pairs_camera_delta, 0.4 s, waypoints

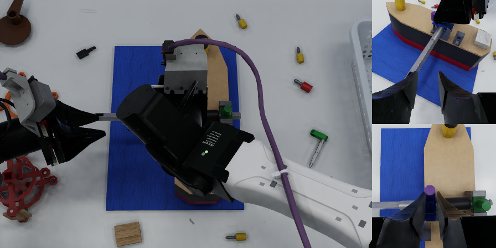R -7 -36 789, -1 -59 81, 100 -1 1, 17. L -149 1 771, 90 -32 28, 42 79 -45, 29. Camera 860, 1 -37 -93

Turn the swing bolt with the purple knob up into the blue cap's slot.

R: position x=+1 y=-6 z=+2 rotation rx=-0.2 ry=-1.3 rz=+0.0 grip=+13 | L: position x=+0 y=+0 z=+0 rotation rx=+0.2 ry=+0.0 rz=+0.0 grip=+1
